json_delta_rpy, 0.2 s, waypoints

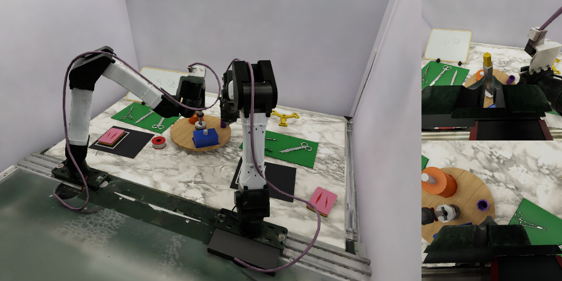R 431 -90 76, 63 31 -71, 44 -90 -1, 0. L 391 16 179, 98 18 -10, 19 -98 -1, 16. Camera -473 -370 673, 75 29 -59, 37 -93 0

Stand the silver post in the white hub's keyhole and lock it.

{"left": {"position": {"x": -1.0, "y": 0.2, "z": 5.6}, "rotation": {"roll": -0.4, "pitch": -0.2, "yaw": -0.2}, "grip": 0.00}}
